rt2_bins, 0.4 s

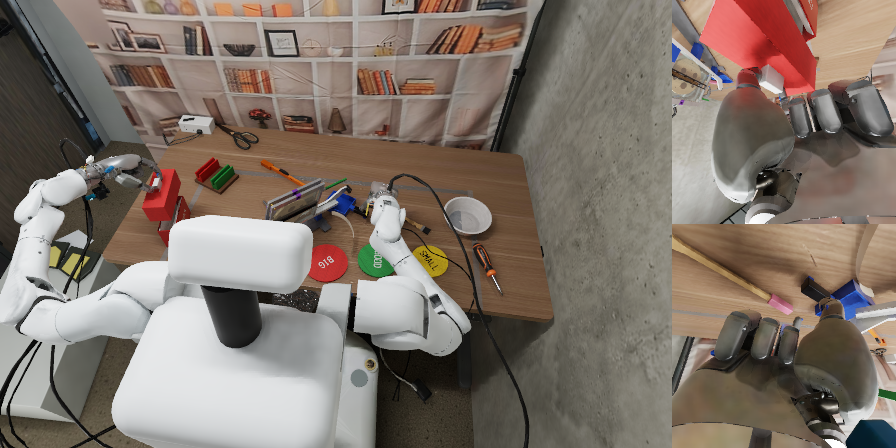R 605 -161 69, 12 21 -97, -89 45 -1, 41, tips -66 -141 232, -62 -191 232, -31 -148 132, -10 -150 128, 9 -157 121. L 476 487 229, 8 -42 -90, 98 18 1, 33, tips -60 149 218, -60 195 219, -28 156 122, -8 158 118, 12 163 109. Camera -287 -155 1106, 61 7 -79, 11 -99 0

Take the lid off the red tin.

0 155 114 128 93 143 115 139 128 128 128 128 128 128 128 128 128 128 128 128 128 128 128 143 89 106 128 126 111 255 128 128 128 128 128 128 128 128 128 128 128 128 128 128 128
